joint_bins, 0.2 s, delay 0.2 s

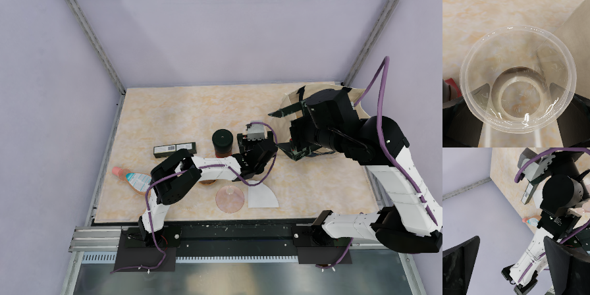R joints 47 68 105 -78 15 104, 204 -116 402, 68 34 -65, -60 -27 -76, 87. L joints -62 118 75 14 -53 -33, 354 -92 111, 95 -9 -30, -4 -99 16, 80. Camera -172 16 942, 51 4 -86, 0 -100 -4

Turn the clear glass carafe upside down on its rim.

128 128 128 128 128 128 255 128 131 127 130 127 130 115
